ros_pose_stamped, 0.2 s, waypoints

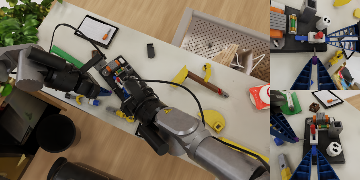R 413 -58 44, 38 63 -68, 86 -51 0, 10. L 384 10 41, 21 -62 -75, -44 -75 49, 11. Camera 228 -157 758, 27 10 -96, 35 -94 0
right_pose: {position: {x: 0.4125, y: -0.0580, z: 0.0436}, orientation: {x: -0.795, y: -0.454, z: -0.350, w: 0.199}}
right_gripper: {position: 0.0098}
left_pose: {position: {x: 0.3839, y: 0.0105, z: 0.0405}, orientation: {x: 0.918, y: -0.184, z: 0.175, w: 0.305}}
left_gripper: {position: 0.0110}

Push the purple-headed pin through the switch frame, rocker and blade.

right_pose: {position: {x: 0.4124, y: -0.0580, z: 0.0438}, orientation: {x: -0.795, y: -0.455, z: -0.350, w: 0.198}}
right_gripper: {position: 0.0000}
left_pose: {position: {x: 0.3848, y: 0.0108, z: 0.0384}, orientation: {x: 0.918, y: -0.182, z: 0.174, w: 0.305}}
left_gripper: {position: 0.0000}
